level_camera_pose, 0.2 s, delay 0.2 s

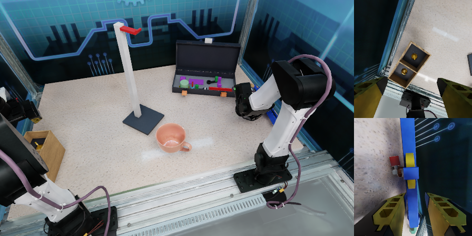R 398 639 623, 78 43 46, 49 -87 -1, 37. L -476 466 373, -16 97 20, 80 0 60, 93. Camera 694, 0 75 66, 100 0 0
R599660406578543546549413499037 L381616343484597520580500560093

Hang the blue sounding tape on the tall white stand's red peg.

R601663408575546547551414501038
